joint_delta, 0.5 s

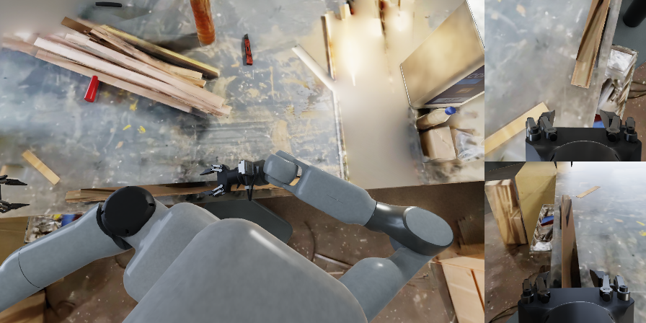R joints 17 65 -73 113 54 -18 -37, 148 206 141, -51 65 -57, 79 62 0, 63. L joints 163 -66 -112 -77 -20 -30 81, -216 674 161, 17 -13 -98, -60 -80 0, 72. Camera 111 12 972, 21 14 -97, 56 -83 0

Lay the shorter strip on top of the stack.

R585395541516543501388501 L500500500500500500500501
